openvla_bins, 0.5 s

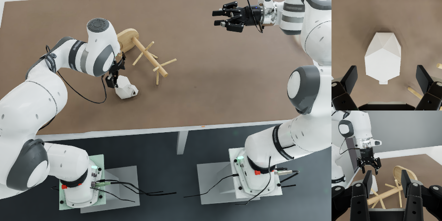R 192 -353 1007, -100 7 0, -7 -89 45, 47. L -200 -142 1140, 3 37 93, 28 -89 35, 88. Camera 1138, -2 -35 -94

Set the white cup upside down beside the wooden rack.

128 128 128 128 128 128 135 95 120 94 128 128 128 255
